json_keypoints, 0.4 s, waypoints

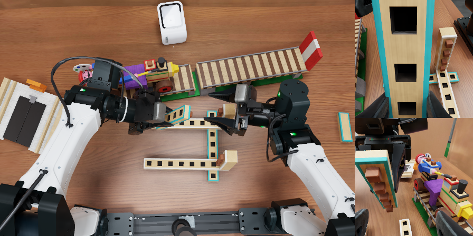R 264 -59 247, 22 97 -10, 98 -22 3, 57. L 251 41 217, -6 -89 -45, -99 10 -7, 30. Camera 22 33 910, 31 -2 -95, -3 -100 1
{"right": {"points": [238.3, -175.7, 259.0, 226.8, -50.8, 246.3, 302.0, -67.4, 248.3]}, "left": {"points": [257.9, 148.5, 270.4, 225.7, 44.0, 214.9, 275.7, 38.9, 218.4]}}

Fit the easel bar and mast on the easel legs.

{"right": {"points": [274.2, -261.3, 240.4, 317.0, -147.3, 207.5, 377.1, -196.4, 207.3]}, "left": {"points": [257.9, 148.5, 270.4, 240.6, 42.3, 216.3, 260.5, 40.3, 217.7]}}
